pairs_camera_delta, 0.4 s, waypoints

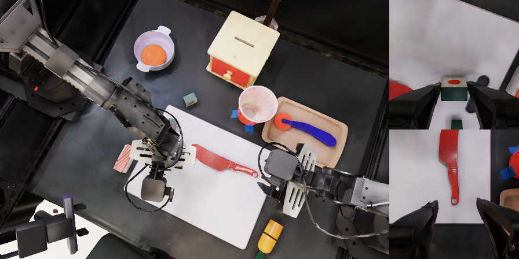R 169 104 608, -50 -2 87, 38 -90 20, 52. L -70 85 673, 0 40 92, -99 -11 4, 35. Camera 717, 0 -23 -97

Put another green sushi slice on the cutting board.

R: position x=+6 y=+2 z=-5 rotation rx=-0.6 ry=+0.8 rz=-0.1 grip=+1 | L: position x=-4 y=+3 z=+9 rotation rx=+0.8 ry=-0.4 rz=+1.1 grip=+14
